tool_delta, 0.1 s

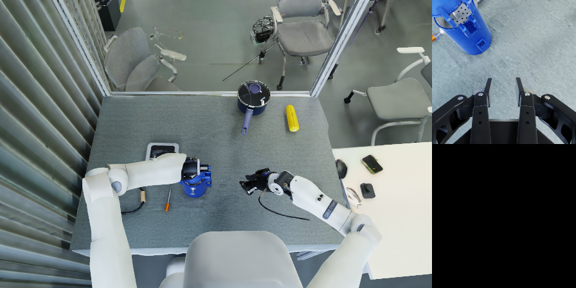R 133 1042 399, -51 79 34, 69 14 71, 35. L -81 1006 435, 1 92 40, -100 2 -3, 32. Camera 1211, 1 88 48, 100 -1 0

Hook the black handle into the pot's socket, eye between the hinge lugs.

R480517489497496507501 L504498508500500500468
